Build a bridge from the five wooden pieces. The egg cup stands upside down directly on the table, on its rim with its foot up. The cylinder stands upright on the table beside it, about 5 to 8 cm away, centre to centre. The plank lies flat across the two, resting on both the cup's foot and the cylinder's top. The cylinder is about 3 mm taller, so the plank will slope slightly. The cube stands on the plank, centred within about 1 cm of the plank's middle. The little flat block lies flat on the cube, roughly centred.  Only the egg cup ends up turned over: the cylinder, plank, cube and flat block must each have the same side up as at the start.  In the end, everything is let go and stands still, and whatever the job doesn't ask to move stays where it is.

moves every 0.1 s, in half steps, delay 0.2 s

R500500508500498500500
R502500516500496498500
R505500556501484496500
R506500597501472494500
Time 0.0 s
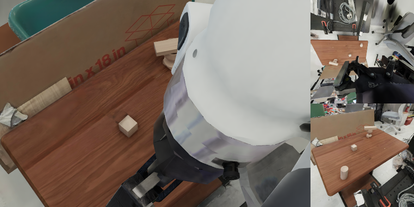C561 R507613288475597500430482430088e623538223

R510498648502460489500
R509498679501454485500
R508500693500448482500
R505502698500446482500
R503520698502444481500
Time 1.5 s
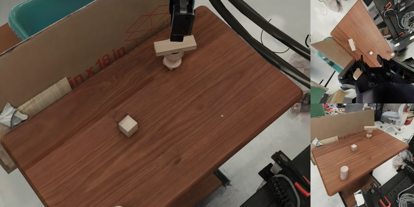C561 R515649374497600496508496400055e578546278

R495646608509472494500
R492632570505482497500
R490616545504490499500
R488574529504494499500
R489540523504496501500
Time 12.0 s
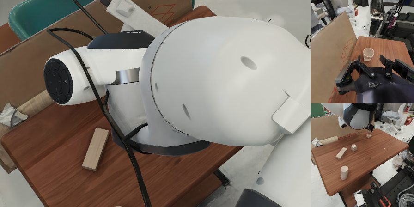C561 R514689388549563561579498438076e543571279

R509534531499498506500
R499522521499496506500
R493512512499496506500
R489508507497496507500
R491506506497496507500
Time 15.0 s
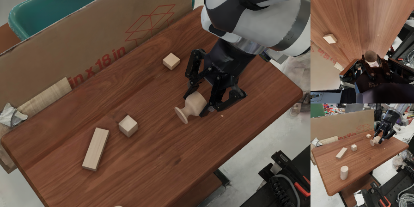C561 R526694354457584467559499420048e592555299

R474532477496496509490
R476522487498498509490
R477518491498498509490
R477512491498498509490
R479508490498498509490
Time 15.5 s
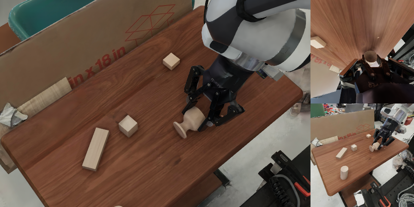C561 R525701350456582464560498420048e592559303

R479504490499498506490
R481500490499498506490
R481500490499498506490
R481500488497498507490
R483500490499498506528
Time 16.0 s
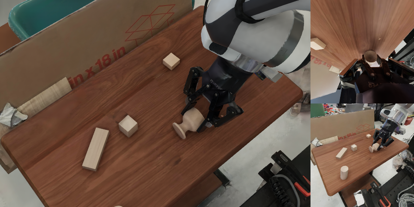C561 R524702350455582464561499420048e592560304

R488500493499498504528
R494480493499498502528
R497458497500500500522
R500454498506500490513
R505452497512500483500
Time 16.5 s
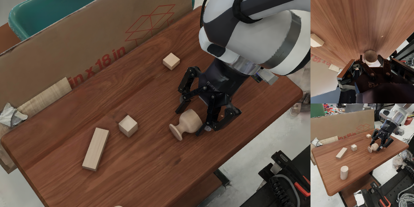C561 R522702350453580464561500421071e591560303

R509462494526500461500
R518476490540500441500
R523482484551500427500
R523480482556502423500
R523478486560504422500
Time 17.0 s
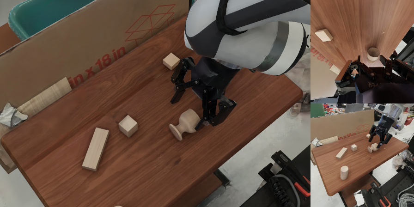C561 R521699351477595481563499422076e582555294

R525476494562504424500
R529476501565506425500
R527478508567506427500
R529480508565506425500
R524482517567506425500
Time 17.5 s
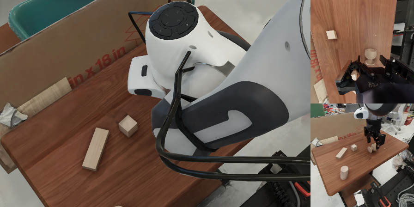C561 R523698348525595518563498423076e564553279

R517484529565506427500
R513486538566504429500
R510496541556502442500
R506504542547502454500
R506516542534502471500
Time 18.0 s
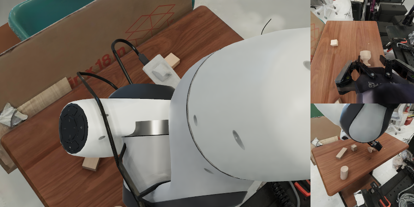C561 R525697346560567544562495421076e547561270

R506522542525502484500
R507508539519500492500
R508492535515500494500
R507482529514500497500
R504476526514502499500
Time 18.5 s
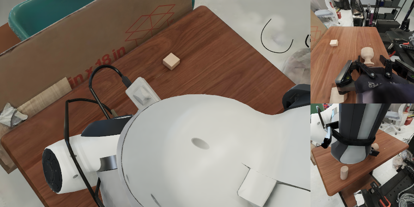C561 R525704348566558548561496421076e538570268

R505476523514502499500
R507478523514500497500
R508482517510500498500
R504488509506500499500
R503492503
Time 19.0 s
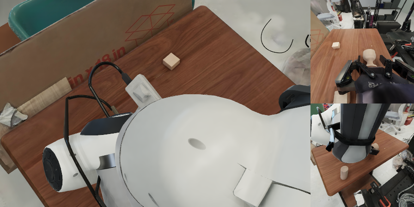C561 R525702351566555551561499421076e538571268

R500494500
R500496498
hold
hold
hold
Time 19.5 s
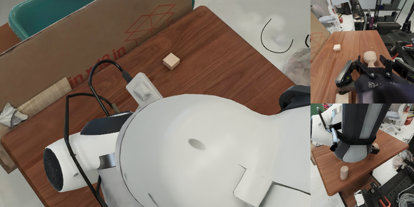C561 R525701352566554551561500421076e538571268

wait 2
R500500498
R497500497
R495500495500502500500
R492500494
R492500494
R495502495
R497504495
R499506494
R499506494498504500460
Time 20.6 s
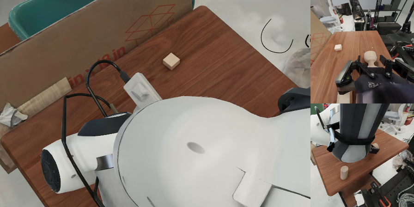C561 R525700352566554552561500421076e538571268

R499506494498504500460
R499508494498504500460
R499508496498502500460
R500484498498502500460
R500458500498500500460
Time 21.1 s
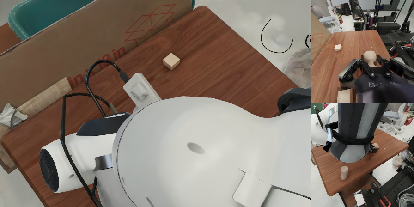C561 R524700351567554551560500420048e538570268

R493454496493496506460
R487454487488492511460
R469466466473480527490
R455482447460470540490
R443490431446460552490
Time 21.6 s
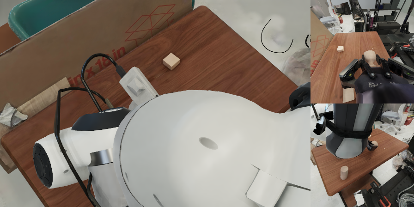C561 R519696350562560551563501423048e543564268

R439488422438456558490
R437486414431454557490
R434484413429452556490
R432484411428450554490
R431486417429450549490
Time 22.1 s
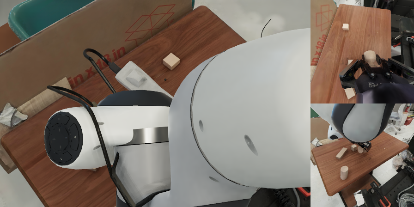C561 R505697336525592529581497441048e556554272

R452486444451462536490
R448488446450462532490
R441490440444458534490
R426492431432454532490
R419494435427450529490
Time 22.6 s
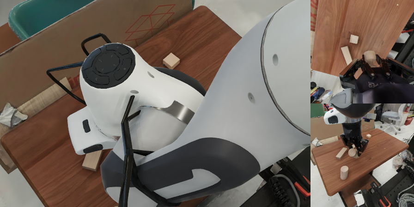C561 R493695322500600492593497462048e566552281

R413502442424452526490
R409508445423454522490
R421520461439464519490
R434528474452472513490
R456542490470482511490
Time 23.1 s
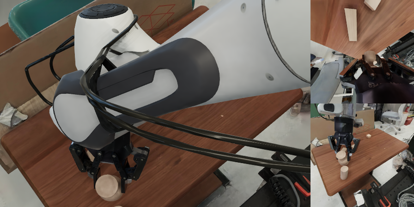C561 R482692309497587451599496488048e567560293

R471548499483490508490
R483538506491494506490
R492524508497496505490
R496510509
R498504509
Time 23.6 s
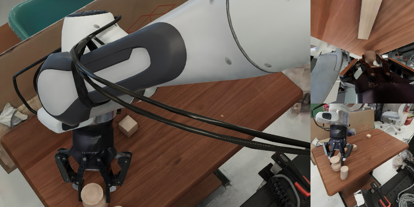C561 R477698307498579439600498494048e563572301

R499502506
R503504505
R503506505
R505506503
R503506503
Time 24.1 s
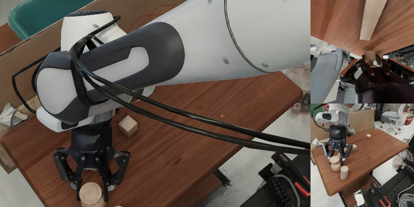C561 R476698307497580439600500495048e562573302

R503504503
R503504503
R501502504
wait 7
R501502504
R500502508
R500508510
R500514510
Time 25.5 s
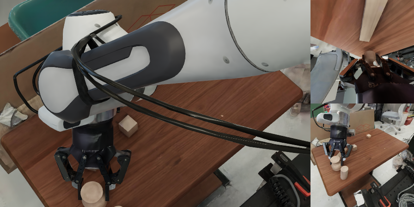C561 R477699308497580440600500495048e562573302

R499520506
R499524502
R498520500
R498516500
R496510501
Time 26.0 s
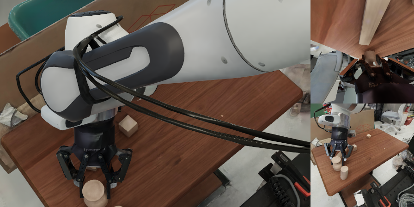C561 R477702309497579439600500495048e562575303

R496504501
R496502501
R496502501
R496502501
hold
R499502502500500500522
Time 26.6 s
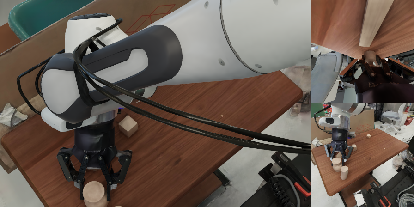C561 R477702309498579439600500496048e561576303

R500502502500500500522
R500476502500500500522
R500450500500500500517
R501432504502502500508
R502418501504502499500
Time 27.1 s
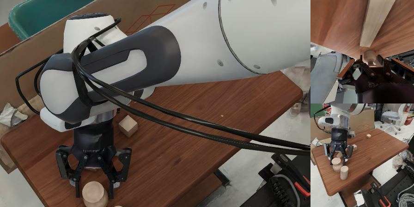C561 R476702310497580440600500496070e561575303

R505430519519508495500
R507450537534514494500
R509472564555520491485
R511486584571526487485
R512490588576528484487
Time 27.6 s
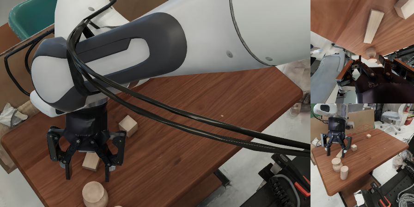C561 R473693319495588453600502492068e562569298

R514488585576528484500
R514496560559524488500
R517506539541520492500
R521522520521514495500
R523534509512510497500
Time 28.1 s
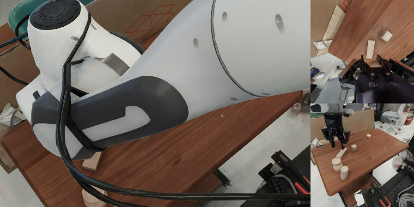C561 R472694335499600495598500480054e558563289

R519528504506508499500
R515520501502508500500
R510512498500508500500
R507508496500508502500
R505506495500508502500
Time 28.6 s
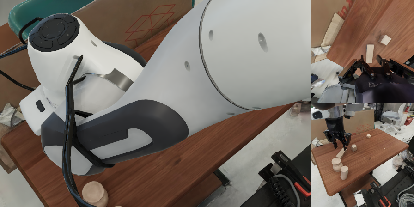C561 R474697337501600500598499479054e556563287

R507506494500508502500
R507506494
R507504496
R506500499
R504498501
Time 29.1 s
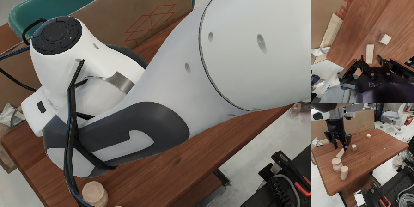C561 R474698336500600500597500476054e556563287

R502496501
R502496501
R502496500
R502496500
R501496498
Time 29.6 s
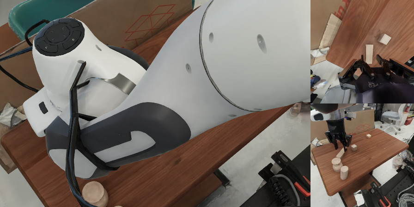C561 R474699336500600500597500475054e556563287

R501496498
R501496498
R501496498
hold
hold
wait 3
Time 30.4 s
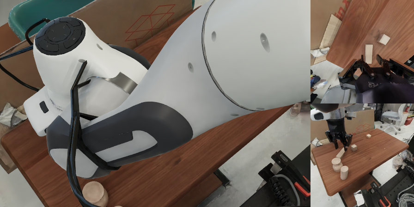C561 R475698336500600500597500475054e556563287

hold
R498514499
R496526499
R494538501
R490550502
R491544504
R489536507
R490524509
R488516511
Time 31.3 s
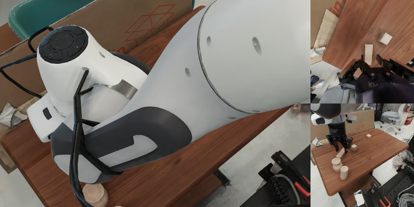C561 R475703335500600499597500476054e556564288

R488512511502502501460
R488512511502502501460
R490512511502502501460
R492512508502502500460
R496494507502500500466
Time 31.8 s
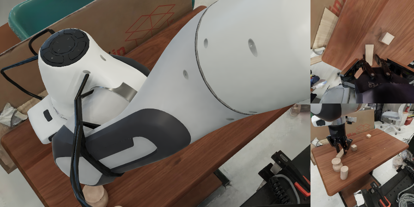C561 R475704335499600500597501476033e555565289

R497478505502500500471
R500428498501504498471
R503380493500508498471
R511360477499526496490
R519356459497544497490
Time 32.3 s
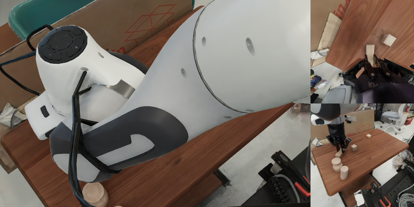C561 R472700338498600502596502474029e556563287

R528394436497566497490
R537438420495580497490
R543470414495590495490
R546486417495594495490
R543486422495596497490
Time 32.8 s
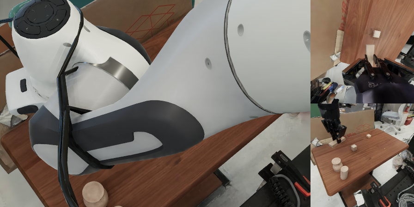C561 R472683333500600504579503438029e560555280

R540484427496596499490
R536480428498596500490
R536480428498598500490
R536480426498598500490
R536480426496598501490
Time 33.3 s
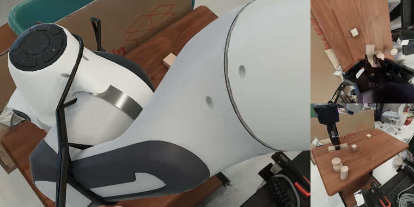C561 R476684322504600503528501404029e560551273

R536480428496598501490
R535482428497598503490
R535482430497594503490
R535482432496590501490
R533486441496572501490
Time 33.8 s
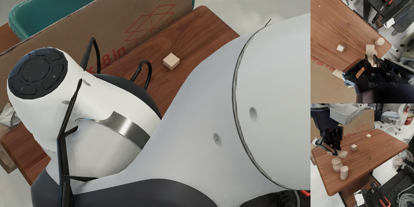C561 R479684312505600500467502406029e561548268

R530488452496556501490
R526502463497534503490
R522514472495520503490
R522510478495510503490
R518504481494506501490
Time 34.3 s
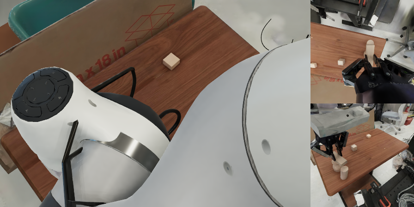C561 R481685307505600499438502421029e562547265

R515500484496504501490
R512498483496504501490
R512498483
R512498483
R511496485
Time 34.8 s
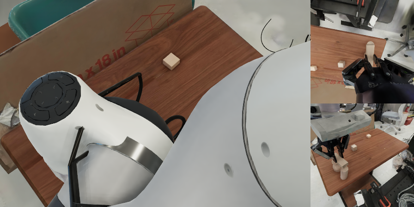C561 R482686306504600499437502422029e562547265

R508494490
R506490492
R505490497
R504492499
R502496500
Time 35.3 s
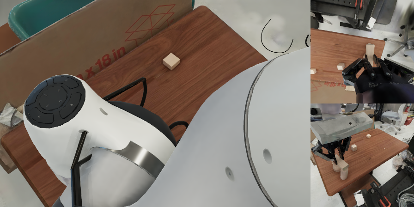C561 R483686304504600497436500423029e563546264

hold
hold
hold
hold
hold
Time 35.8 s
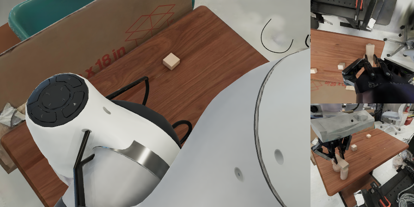C561 R484685304504600497436500423029e564545264

R499504502
R499508502
R495516503
R493526504
R493528504
R491528504
R489522505
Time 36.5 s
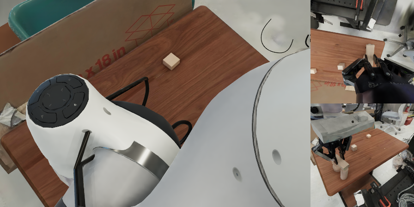C561 R484687304504600497436500423029e563546264

R489516505
R489510505
R487508505
R487508505
R487508505
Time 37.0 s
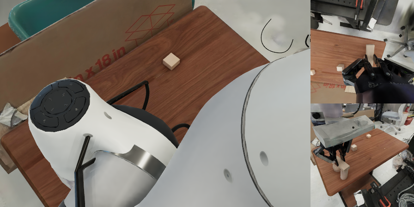C561 R484688304504600497436500423029e562547264

R489508505
R491506504
R495504503500500502526
R496502501500500502526
R500476500500500500526
R502448500500500500520
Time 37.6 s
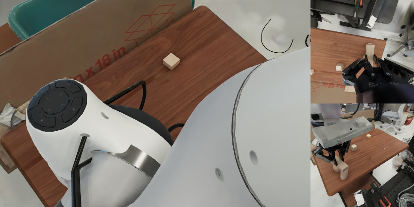C561 R482689305503600497436500423035e561547265

R507436513500500500511
R516428525
R532442568
R546460608500504498500
R555476645
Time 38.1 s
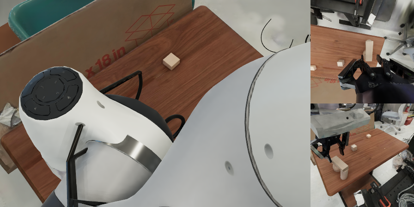C561 R480682309501600498436500423055e563546266

R557486663500506498500
R550500661500504498500
R542512652500504498500
R528556612
R516594576
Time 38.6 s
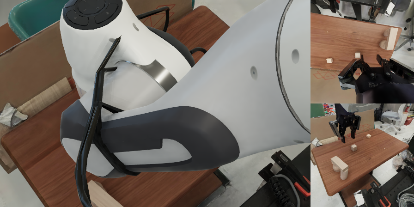C561 R490680341499600501434500425055e563550274

R505600538
R496590519
R492554508
R493520506
R493498504
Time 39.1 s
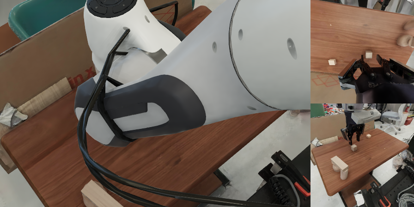C561 R493695348502600500433501425055e558556281

R495490503
R498490500
R500492498
R501494498
R503494497
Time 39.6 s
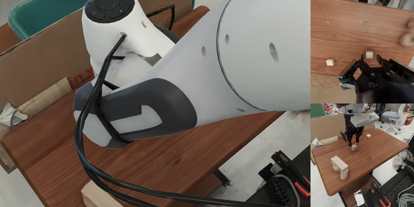C561 R491696349501600500434501425055e557558282

R503494497
R503494497
R503494497
R503494497
R503496495
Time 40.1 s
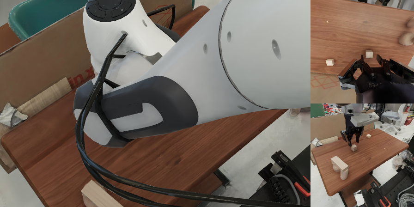C561 R491696349501600500433500425055e557558282

R505498495
R505500495
R507500494
R505500497
R505500497
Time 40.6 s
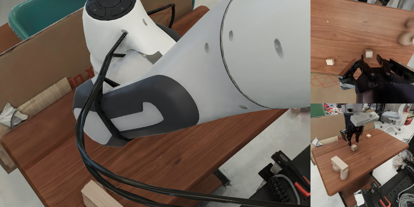C561 R491695349501600500433500425055e557558282

hold
hold
hold
hold
hold
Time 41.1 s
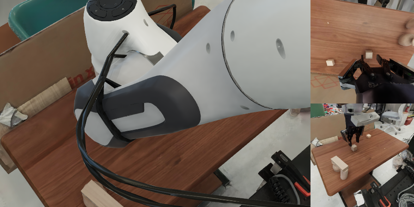C561 R492695348501600499433500425055e558558282

R499506502500502502500
R499514502
R497534503
R495554505
R489558507
R486556511505500505500
R484542512505500505500
R482530512505500505500
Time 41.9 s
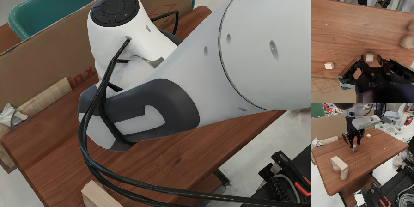C561 R494700347502600498433500426055e557559283

R482520512503500505500
R482516512
R485514514503500505460
R485514514503502505460
R486514511503502503460
